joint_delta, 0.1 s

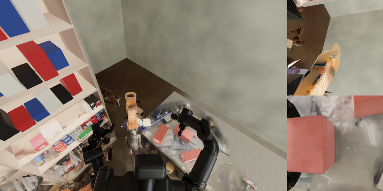R joints 64 -149 -40 -79 -73 57 39, 499 -330 29, -8 -12 -99, 81 -58 0, 83. L joints -1 10 31 -147 -3 69 -48, 477 350 205, 93 -22 -29, -23 -97 0, 103. Camera -62 17 1206, 65 4 -76, 7 -100 1

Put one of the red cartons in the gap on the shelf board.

R497499500500500501502459 L500501500500502500501500
